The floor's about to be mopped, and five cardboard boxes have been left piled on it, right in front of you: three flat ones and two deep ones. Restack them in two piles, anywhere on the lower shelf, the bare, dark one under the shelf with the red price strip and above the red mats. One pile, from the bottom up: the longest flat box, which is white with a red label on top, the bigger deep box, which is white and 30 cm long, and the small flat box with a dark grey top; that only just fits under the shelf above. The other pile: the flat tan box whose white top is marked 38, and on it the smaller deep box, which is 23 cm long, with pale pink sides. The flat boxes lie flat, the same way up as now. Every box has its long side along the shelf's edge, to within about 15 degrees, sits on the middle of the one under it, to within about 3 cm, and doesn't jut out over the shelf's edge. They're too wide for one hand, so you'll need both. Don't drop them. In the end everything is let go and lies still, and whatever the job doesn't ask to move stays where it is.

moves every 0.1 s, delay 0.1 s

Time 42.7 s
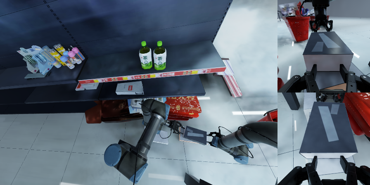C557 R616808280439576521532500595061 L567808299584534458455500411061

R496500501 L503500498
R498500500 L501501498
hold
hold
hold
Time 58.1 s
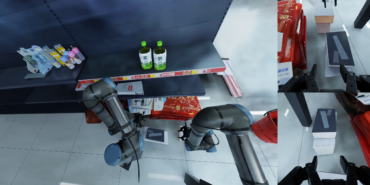C557 R548795290435576503512505599061 L462781319557581485476499403061

R550504512508503498500
R577506514511505496500
R597508511514505494500
R611508503515506492500
R617508491514506490500
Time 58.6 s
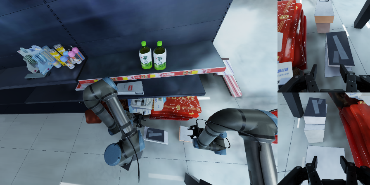C557 R578797295440578519517489598061 L462781319557581485476499403061

R616508480513506490500
R607507471511505489500
R592506467509504490500
R570505468506503492500
R544503479504502495500
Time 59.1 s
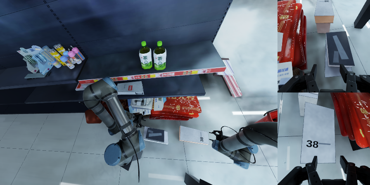C557 R626800284455581538522468592061 L462781319557581485476499403061

R519501490
R504500497
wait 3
L502501501
L506505504501501502500
L514511508502501504500
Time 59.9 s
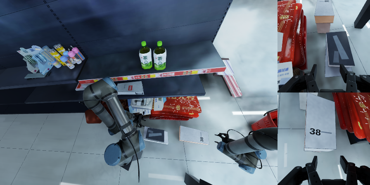C557 R634800280458581541522466591061 L463781319556581485476499403061

L523517512502501506500
L532520514503501507500
L543522515505501508500
L553523513507500507500
L563522509508500505500
